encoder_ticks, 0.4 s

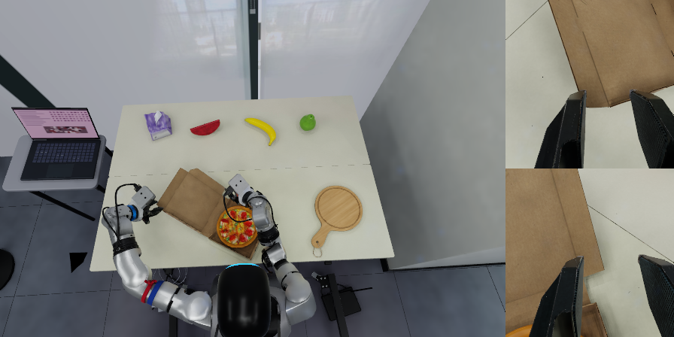R joints -60 9 0 7 -24 64 41, 404 43 136, 65 59 -48, 67 -74 0, 36. L joints -90 83 -79 47 -48 19 -79, 340 297 166, 42 -46 -78, -74 -67 -1, 30. Camera 27 -24 1062, 43 -2 -90, -8 -100 -2
1367,2155,2043,2125,1772,2776,2514,36,1022,2991,1147,2585,1507,2264,1151,30

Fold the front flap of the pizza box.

1367,2155,2043,2126,1772,2776,2513,36,1190,2999,1258,2668,1217,2328,1233,30
